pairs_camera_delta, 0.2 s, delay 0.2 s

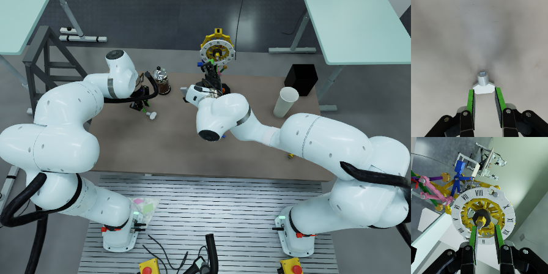R 28 -286 924, 4 -82 57, -45 -52 -72, 29. L -302 -149 1162, 10 47 88, 40 -83 40, 33. Camera 1050, 1 -44 -90

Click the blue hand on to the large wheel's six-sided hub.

R: position x=+16 y=+83 z=+58 rotation rx=-27.6 ry=-2.7 rz=+6.8 grip=+12 | L: position x=+0 y=+0 z=+0 rotation rx=+0.0 ry=+0.0 rz=-0.1 grip=+1
